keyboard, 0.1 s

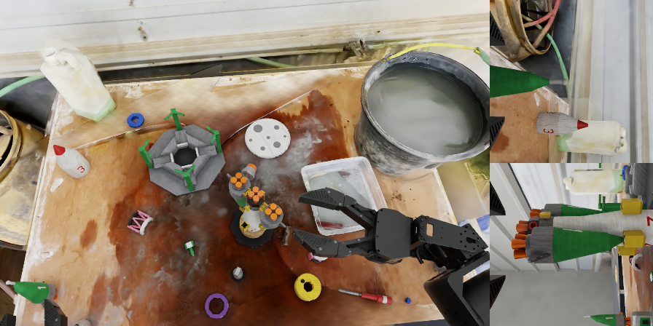R 96 537 160, -97 -1 25, -25 -1 -97, 57. L -414 680 15, -35 18 92, 93 0 36, 67. Camera 761, 0 90 44, 100 0 0

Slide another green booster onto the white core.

L> a3 f6 w7 q1
